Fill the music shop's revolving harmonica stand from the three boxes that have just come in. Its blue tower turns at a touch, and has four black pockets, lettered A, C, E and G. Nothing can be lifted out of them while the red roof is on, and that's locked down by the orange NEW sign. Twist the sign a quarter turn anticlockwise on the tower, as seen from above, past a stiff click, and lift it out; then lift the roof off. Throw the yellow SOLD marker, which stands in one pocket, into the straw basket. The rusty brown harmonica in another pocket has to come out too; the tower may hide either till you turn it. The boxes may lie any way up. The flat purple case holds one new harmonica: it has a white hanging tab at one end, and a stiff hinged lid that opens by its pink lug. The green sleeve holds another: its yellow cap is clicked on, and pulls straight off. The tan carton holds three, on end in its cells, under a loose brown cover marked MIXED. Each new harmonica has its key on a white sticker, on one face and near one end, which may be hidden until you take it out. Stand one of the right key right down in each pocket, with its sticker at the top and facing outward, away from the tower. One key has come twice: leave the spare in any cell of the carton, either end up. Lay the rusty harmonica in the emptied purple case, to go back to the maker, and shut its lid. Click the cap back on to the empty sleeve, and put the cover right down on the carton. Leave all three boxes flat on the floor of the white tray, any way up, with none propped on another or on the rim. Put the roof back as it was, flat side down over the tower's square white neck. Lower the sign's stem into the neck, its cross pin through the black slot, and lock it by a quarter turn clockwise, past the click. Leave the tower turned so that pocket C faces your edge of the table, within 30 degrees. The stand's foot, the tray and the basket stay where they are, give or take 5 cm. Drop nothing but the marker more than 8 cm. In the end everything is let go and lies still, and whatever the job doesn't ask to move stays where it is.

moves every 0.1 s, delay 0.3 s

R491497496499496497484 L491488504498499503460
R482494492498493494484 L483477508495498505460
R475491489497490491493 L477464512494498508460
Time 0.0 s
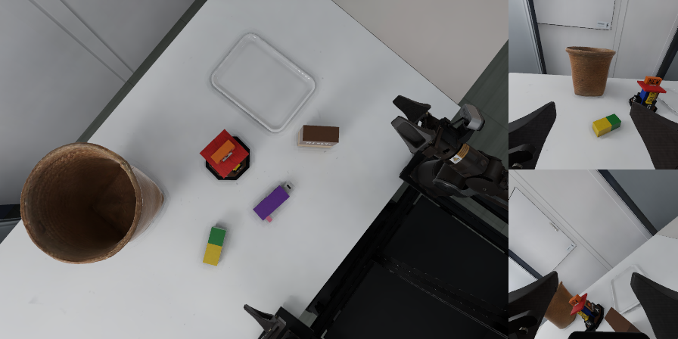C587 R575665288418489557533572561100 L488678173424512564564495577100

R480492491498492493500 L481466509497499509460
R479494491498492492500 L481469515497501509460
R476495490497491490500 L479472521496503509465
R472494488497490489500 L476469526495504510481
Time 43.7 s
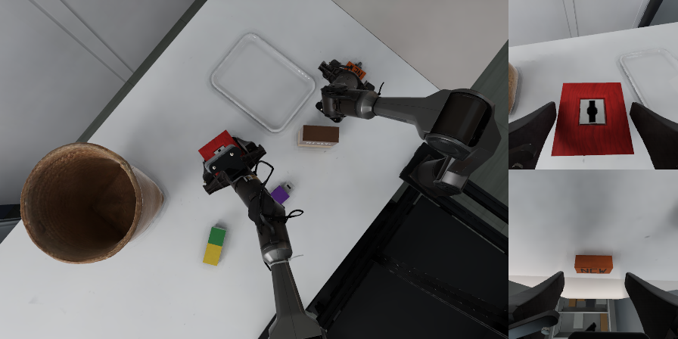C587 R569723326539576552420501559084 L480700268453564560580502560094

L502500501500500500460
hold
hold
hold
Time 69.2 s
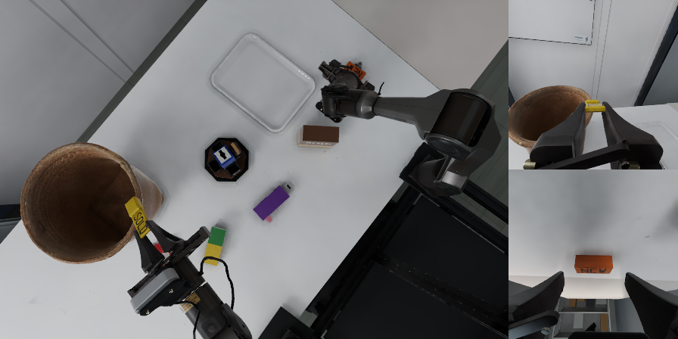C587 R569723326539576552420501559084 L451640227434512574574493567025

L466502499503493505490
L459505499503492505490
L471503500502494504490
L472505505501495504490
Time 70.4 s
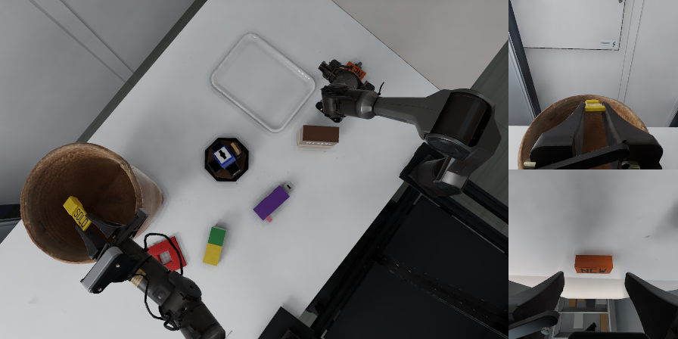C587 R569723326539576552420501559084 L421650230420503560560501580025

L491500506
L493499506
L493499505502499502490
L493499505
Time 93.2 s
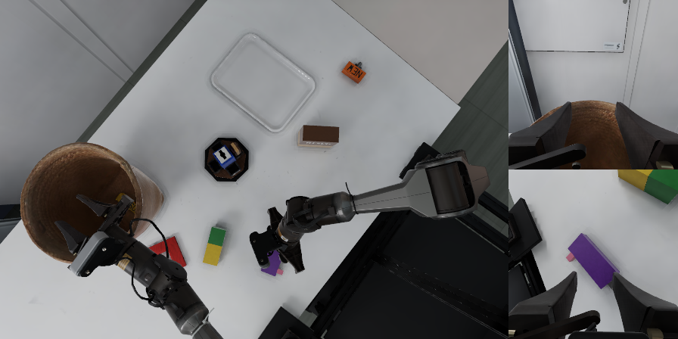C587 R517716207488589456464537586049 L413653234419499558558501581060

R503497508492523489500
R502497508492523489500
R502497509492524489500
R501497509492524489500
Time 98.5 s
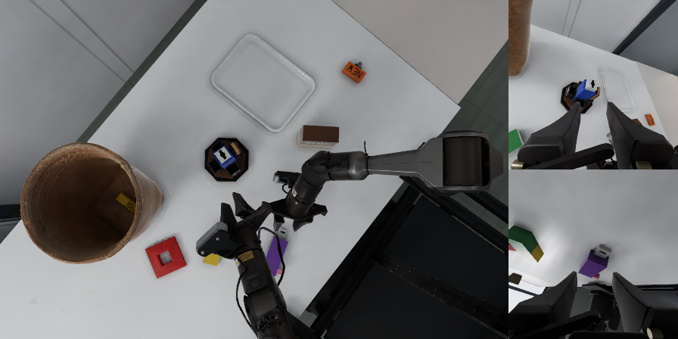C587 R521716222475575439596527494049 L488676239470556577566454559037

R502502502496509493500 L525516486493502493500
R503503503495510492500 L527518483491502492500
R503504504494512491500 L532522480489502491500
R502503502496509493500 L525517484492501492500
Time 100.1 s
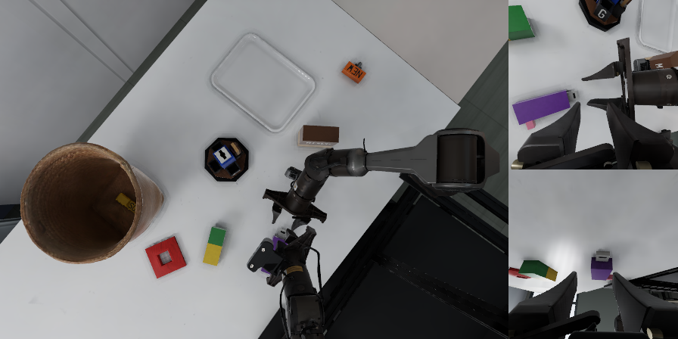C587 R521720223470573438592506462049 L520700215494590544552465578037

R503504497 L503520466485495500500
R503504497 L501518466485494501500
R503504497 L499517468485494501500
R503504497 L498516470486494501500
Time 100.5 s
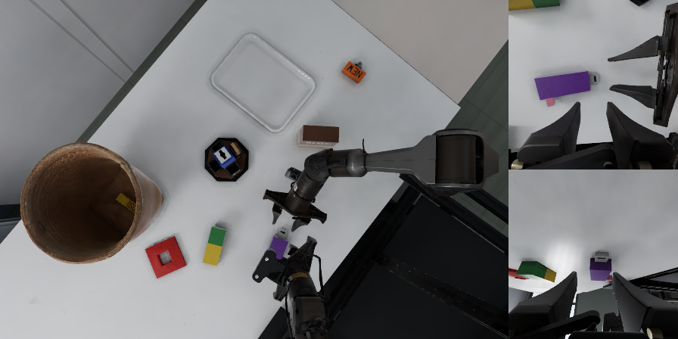C587 R521720223470573438592505462049 L523707205495596528546477586037

R503504497 L498514475488496501500
R503504497 L498514480490497501500
R502503498 L498514485492498501500
R501502498 L497514487493498502500
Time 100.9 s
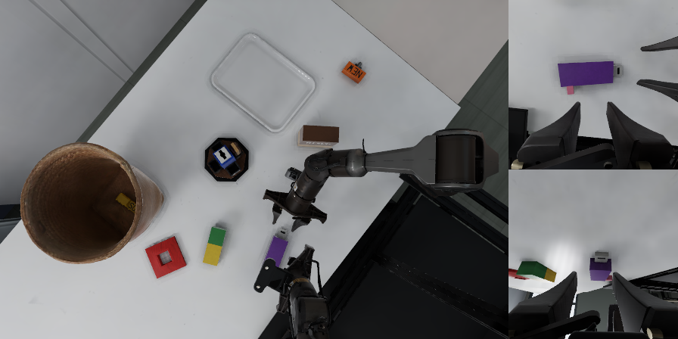C587 R521720223470573438592505462049 L523711196494599515541489591037

L497513488494499502500
L497512490495499501500
L498511491496499501500
L498511492496499501500
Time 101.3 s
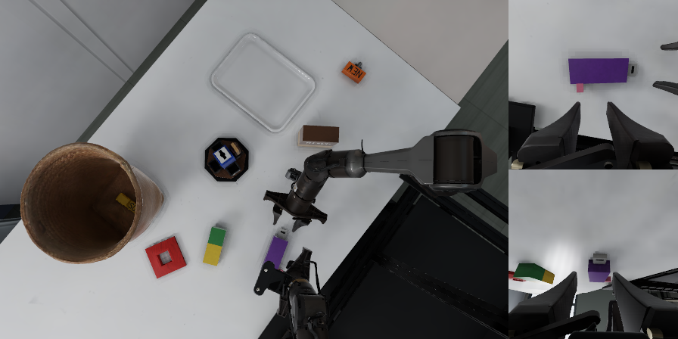C587 R521721222471573438592504462049 L523714193493599508538495592037

L498509494497499501500
L498507495
L498504497
L498503497
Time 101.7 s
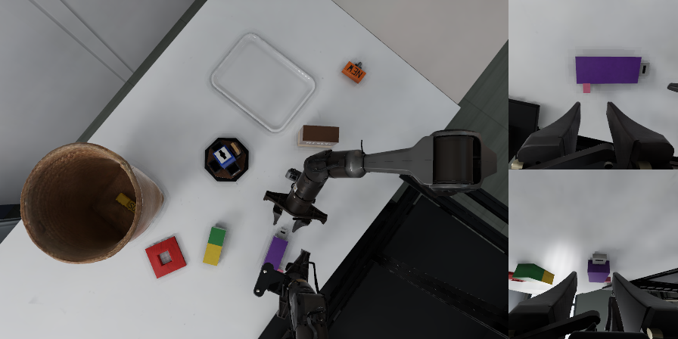C587 R521721222471573438593504462049 L522717190492600504537499593037

L498503497
L498503497
L499503497
L499503497
L499503498
L499503498
L499502498
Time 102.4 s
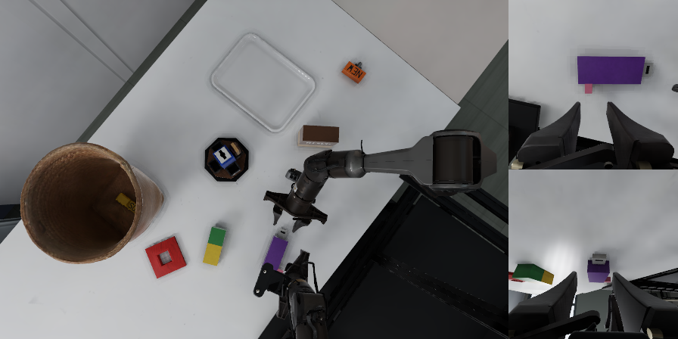C587 R522721222472573438593504462049 L522717190492600504537500593037

L499502498
L499502498
L499502498
L499502498
L499502498
L499502499
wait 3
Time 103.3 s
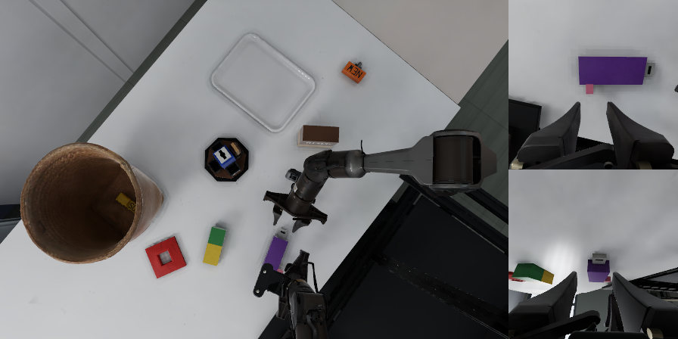C587 R521721222472573438593504462049 L522718190492600503537500593037

hold
R501505496499500499500 L498508498
R502511492499500498500 L495516497500500501500
R502514490 L495520498
R500514490500499498500 L496519501
R499510494 L497512502
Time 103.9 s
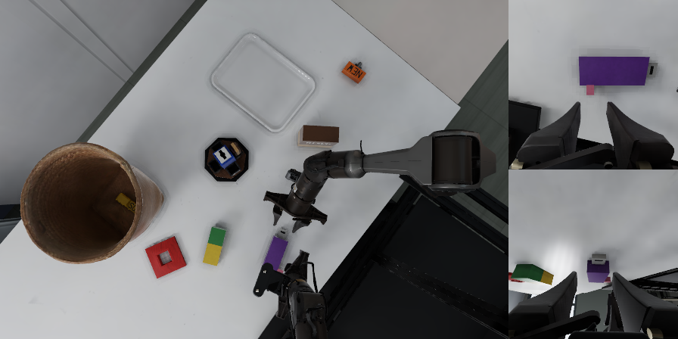C587 R522722222472573437593503462049 L522719189491600503538501593037

R497509496 L498510502
R496507497 L498510501
R495507498 L498510501
R496506499 L498508501
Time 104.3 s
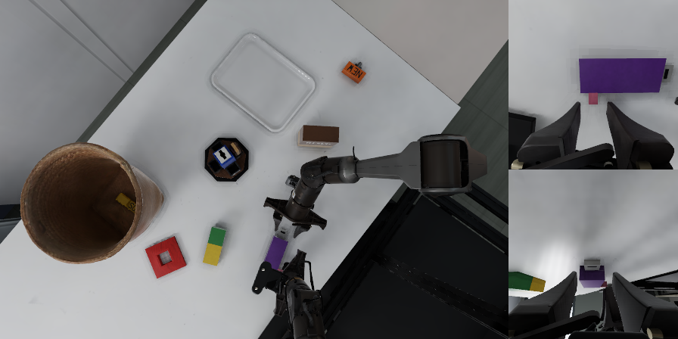C587 R523726218476573436593499464049 L521725189491600503538501592037

R496506498 L498504501
R495506498 L499502500
R495507497
R495507498
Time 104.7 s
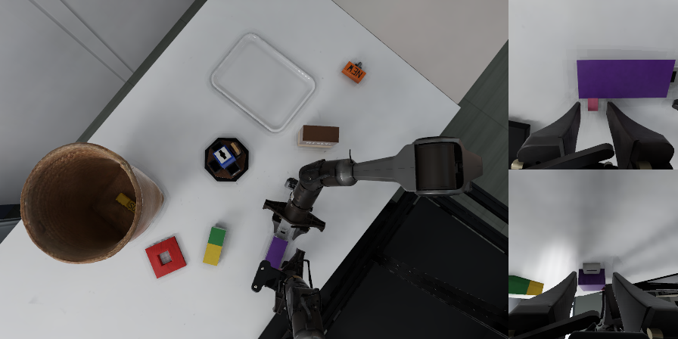C587 R522728216476573436593499463049 L521728189491600503538501592037

R496504500
R497502501
R497501502
R497501502
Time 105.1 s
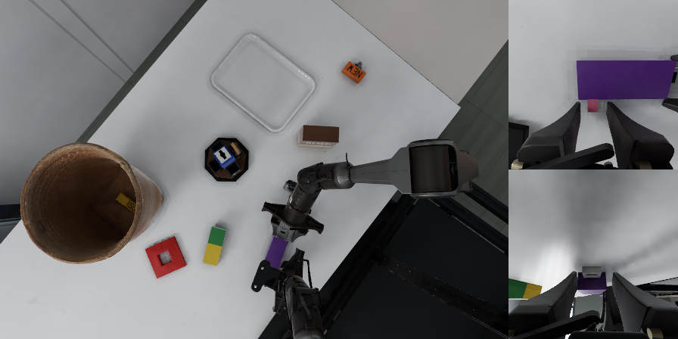C587 R522730215476573436593499463049 L521728189491600503538501592037

R497501502
R498501503
R498502503
R498501502
R499501502
R499501502
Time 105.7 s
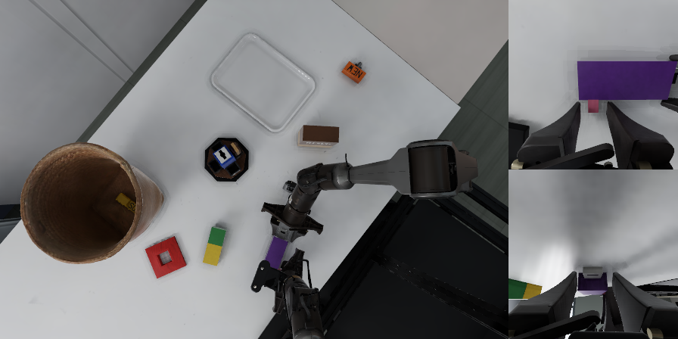C587 R521730214475573436593499463049 L520728189491600503538501593037

R499501502
R499501502
R499501502
R499501502
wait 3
R500500500499500500460
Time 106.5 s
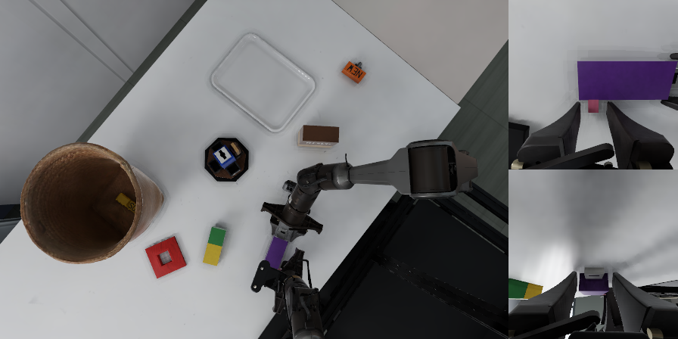C587 R521730215475573437593500463049 L520728189491600503538501593037

R500500500499500500460
R501500500500500500468
R501500499500500500478
R501500500500500500478
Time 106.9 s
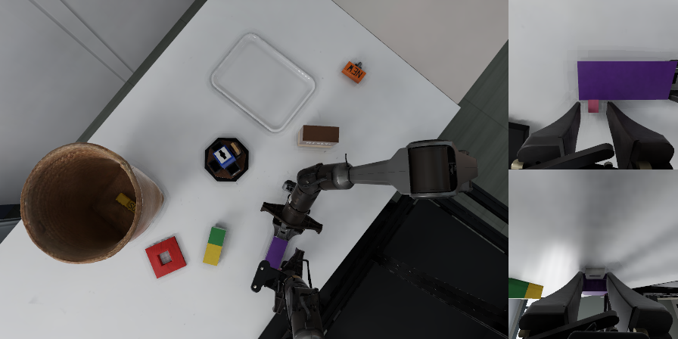C587 R521730215474573437593501463028 L520728189491600503538501593037

R501500500500500500478
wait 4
L500500500500500500495
L500500500500500500495
L500500500500500500495
L500500500500500500495
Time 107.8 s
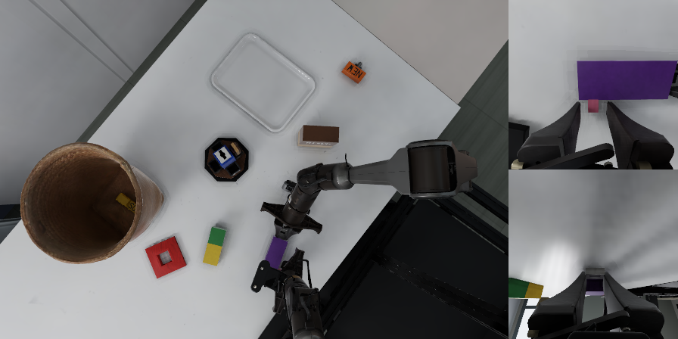C587 R520730215474573437593501463024 L520728189491600503538501593036

L500500500500500500495
L500500500500500500495
L500500500500500500495
L500500500500500500495
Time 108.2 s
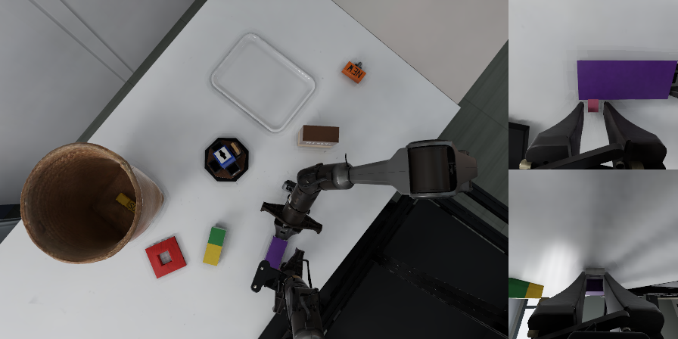C587 R520730215474573437593501463024 L520728189491600503538501593028

L500500500500500500495
L500500500500500500495
L500500500500500500495
L500500500500500500495
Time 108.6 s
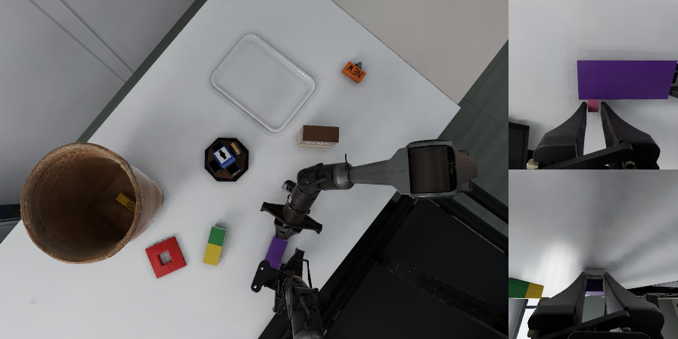C587 R520730215474573437593501463024 L520728189491600503538501593021

L500500501500500500495
L500499501501500500495
L500499502501500500495
L500499502501500500495
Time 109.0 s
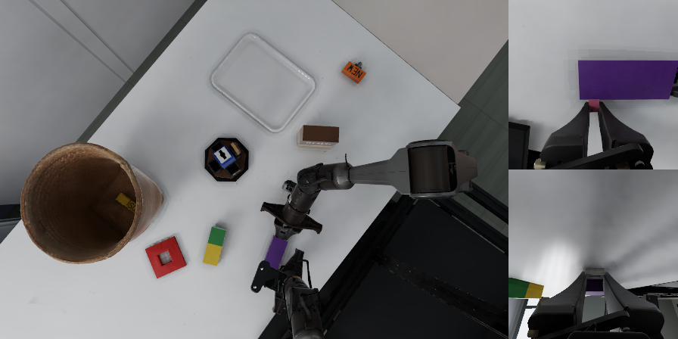C587 R520730215474573437593501463024 L520728189491600502537501593014

L500499502501500500495
L500499502501500500509
L500499502
L500499502
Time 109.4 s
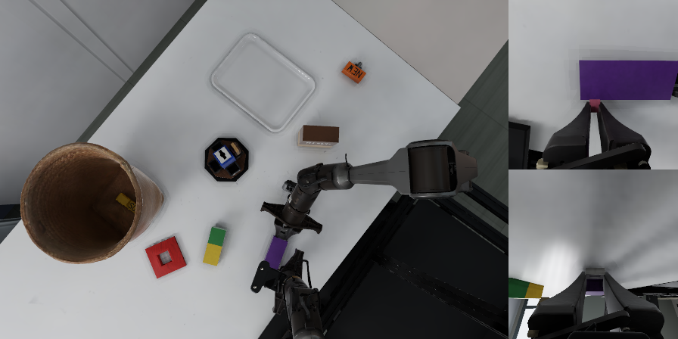C587 R520730215474573437593501463024 L520729188491600502537501593012

L500499502
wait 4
L498492502500501499500
L496485503500501498500
L493480504499501497500
L491478505499501497500
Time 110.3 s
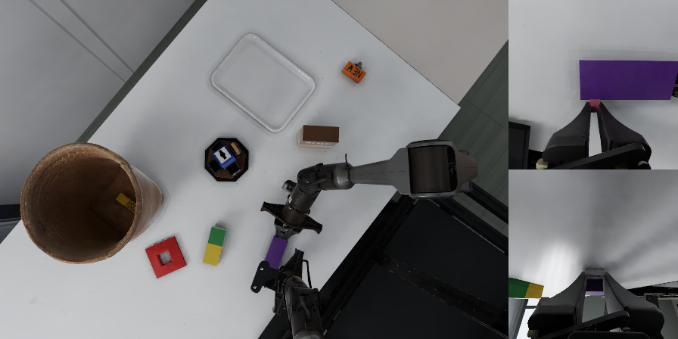C587 R520730215474573437593501463024 L520728188491600502537501593012

L489479506499501497500
L487480506499501497500
R502501498 L484482507498501496500
R502500498 L483484508498501496500
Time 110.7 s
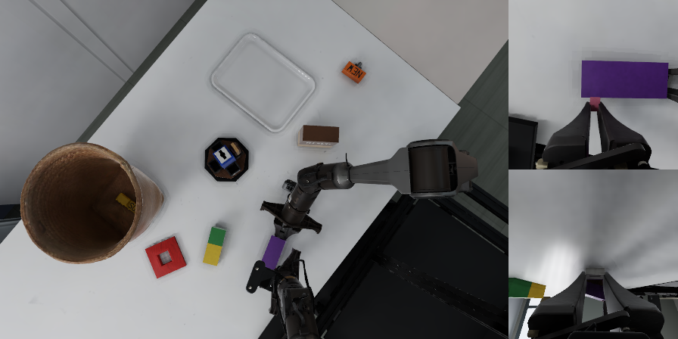C587 R520730215473573437592501461024 L518724190494600502537501593012

R502500498 L481488508499501497500
R502500498 L481491507498501497500
R502500497 L480495508498500497500
R502500497 L479498508498500497500
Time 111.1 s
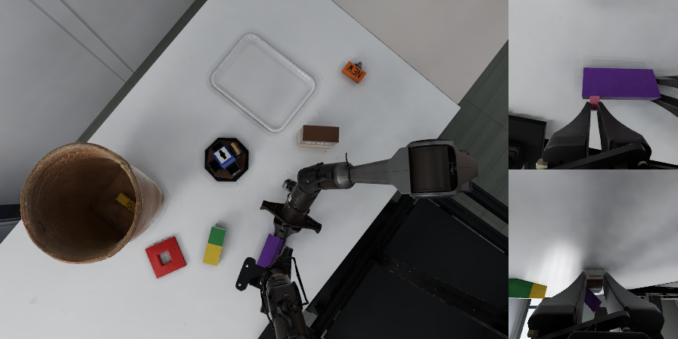C587 R520730216473573438592501461024 L513719192498600501538500593012

R502500498 L479502508498500497500
R502500498 L479505508498500496500
R502500497 L485505505498500497500
R502500497 L489507504498500497500
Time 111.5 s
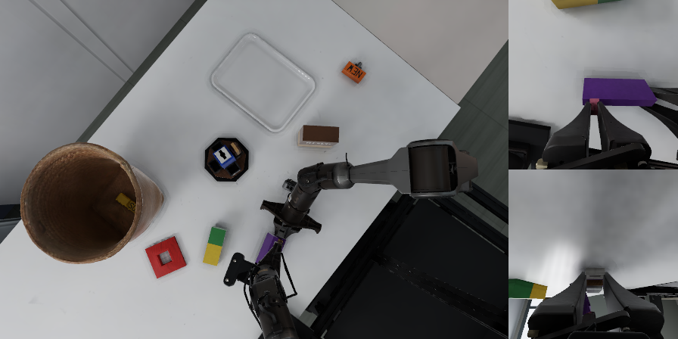C587 R520730216473573438592501460024 L507717194501600499538500593012

R502500497 L491509503498500497500
R502500498 L490510503498500497500
R502500498 L494509502498501498500
R502500498 L496509501
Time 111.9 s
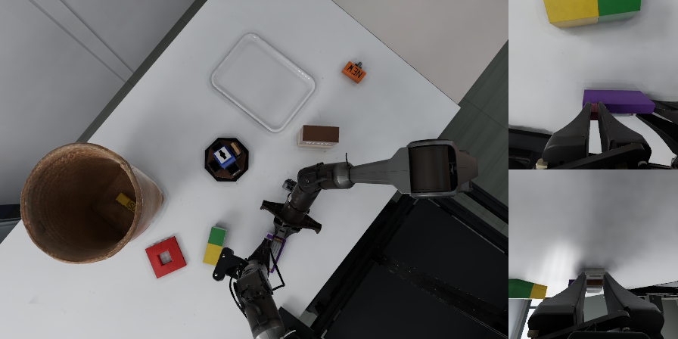C587 R520730216473573438592501461024 L502718196504600499538500593012

R502500498 L496509501
R502500498 L495510502
R502500498 L495511502
R501500498 L495510501
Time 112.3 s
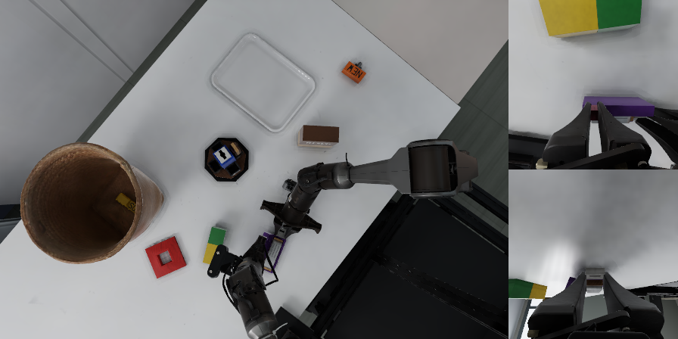C587 R520730216473573438592501461024 L499719198504600498538500592012

R501500498 L498507501
R501500498 L499506500
R501500498 L499506500
L499506500
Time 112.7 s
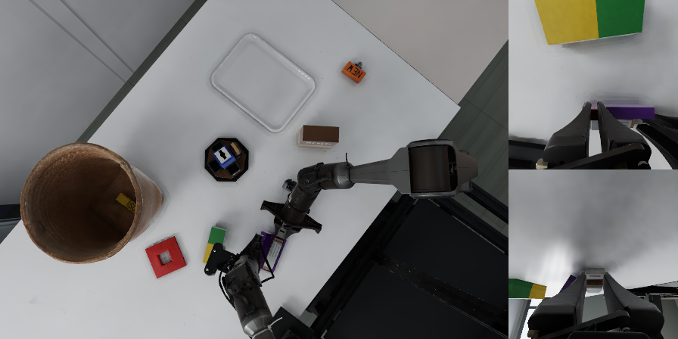C587 R520730216473573437592501461024 L497721198504600498538500593012

R501500498 L499506500
L499506500
L499506500
L499506500
L499506500
L499506500
L499506500
L499506500
L499506500
L499506500
L499506500
R500500499500499500522 L499506500499500499523
R501500499500499500522 L499506500499500499523
R498500501499502499516 L501504499499500498511
R493500507500507498500 L502502499
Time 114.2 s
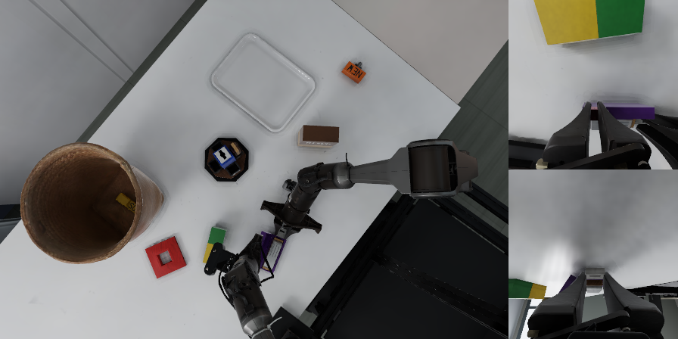C587 R520730215474573437593501462026 L497721198505600498538500593018

R491500509500509498500 L502502499
R491500510500509498500 L503502499
R491500509500509498500 L503502499
R491500509500509498500 L503501499
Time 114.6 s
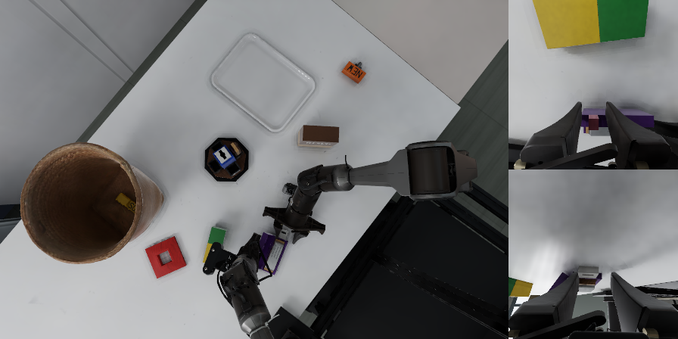C587 R523730213478572435595502470044 L496722198505600498537500593034

R491500509500510497500 L503501499
R493493516500510497500 L502492499
R496486522500510497500 L502482499
R498480525500509498500 L501474500
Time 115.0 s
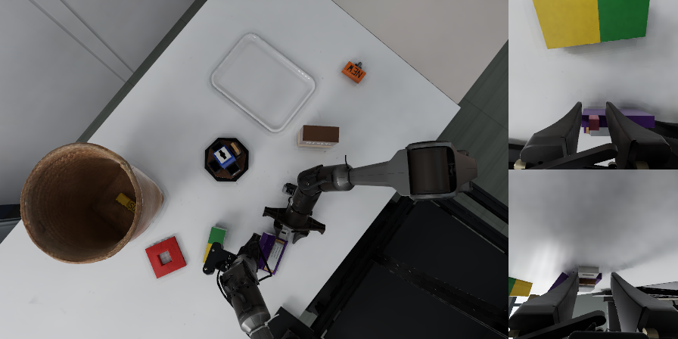C587 R523730213478572435596503471044 L496722198505600498537500593034

R497476529500510498500 L502470499
R494482524500510498500 L503479497
R492488518500511498500 L503488496
R491493513500511498500 L503495496
R490494512500511498500 L502497497
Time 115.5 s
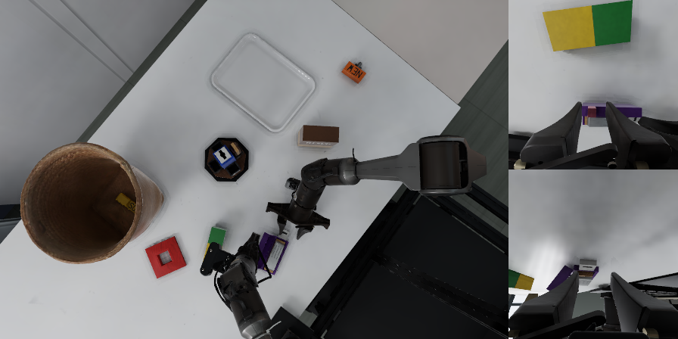C587 R525725217479573434596502472044 L495715200505600499537499593034

R489495512500511499500 L502497498
R488495512500511499500 L502497498
R488495512500511499500 L502497498
R488494512500511499500 L502497498
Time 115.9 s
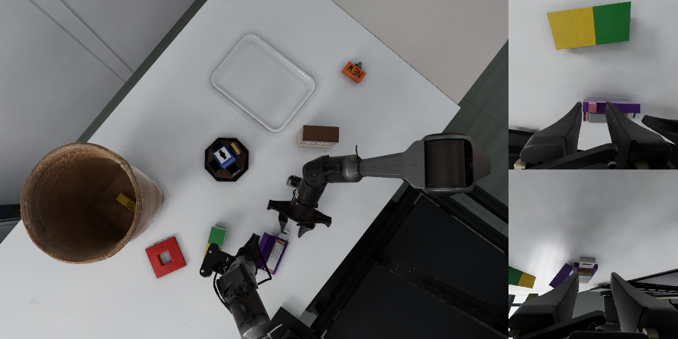C587 R526724218480573434596502472044 L496714199505600499537499593034

R488494512500511499500 L502497498
R488494512500511499500 L502498498
R488494512500511499500 L502498499
R488494512500511499500
R489496511500509499500
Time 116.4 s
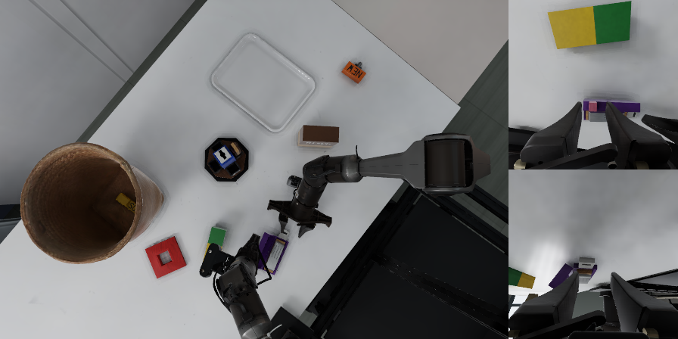C587 R526725218480573434596502472044 L496714199506600498537500593034

R492498508500507499500
R494499504500504500500
R495499502
R496499502
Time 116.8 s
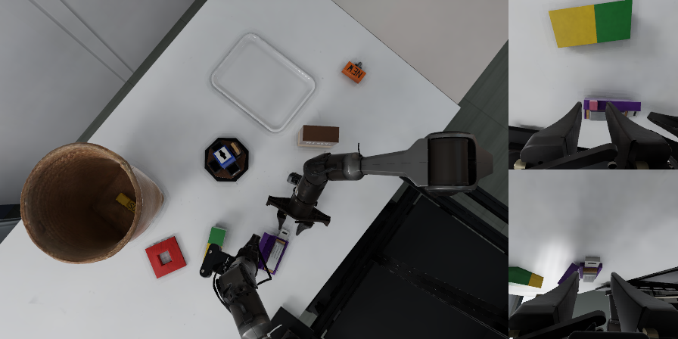C587 R524723220476573436594501466044 L496713199506600497537500593034

R496499502
R496499502
R496499502
R496499502
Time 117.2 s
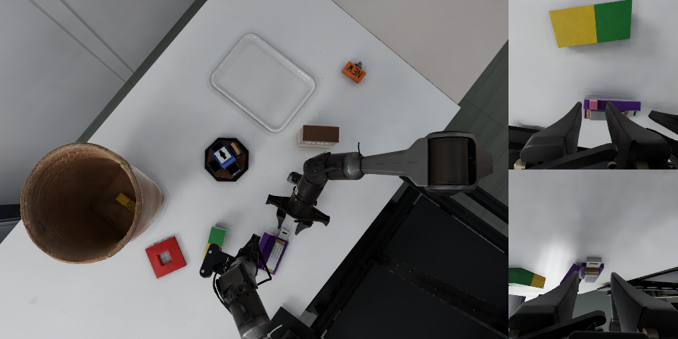C587 R524723220476573436594501465044 L496713199506600497537500593034

R496499502
R496499502
R497499502
R497499502
R498499501
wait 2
R503488510 L502498500502506501500
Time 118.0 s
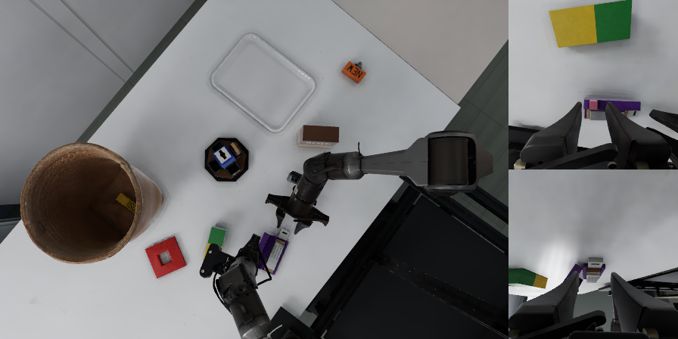C587 R524723220475573436593501464044 L496713199506600497537500593034

R507477519 L505495501503512502500
R510474522 L506495500503514502500
R511485513 L509497500504518502500
R510495504500498498500 L511497499505521503500
R508501499500498498500 L512498500506524503500
R507501498499498498500 L512498502506525504500
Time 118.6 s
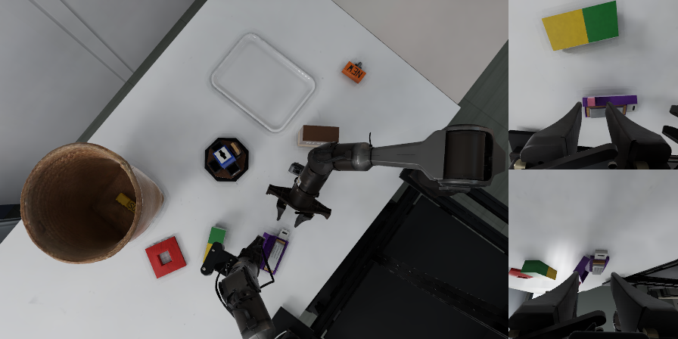C587 R523716227472573437592503462044 L497711199505600500547498588034

R506502498 L511499503507525504500
R506502498 L511499503507524503500
R505502499 L511500503507524503500
R505502499 L512501503507524503500
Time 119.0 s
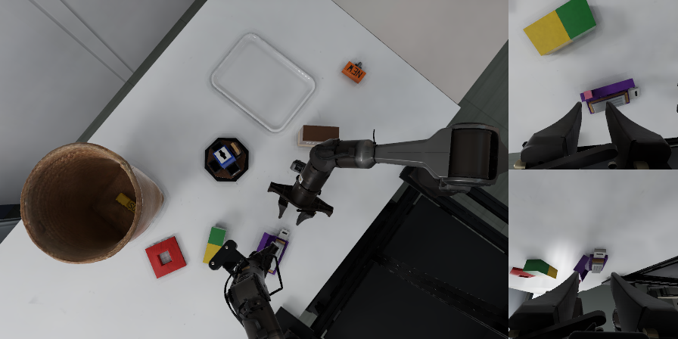C587 R524715227472573437592502462044 L500709199502600505569495572034

R505502498 L512502503507524503500
R505502498 L512503503507524503500
R505502498 L512504504507524503500
R505502498 L513504504507524503500
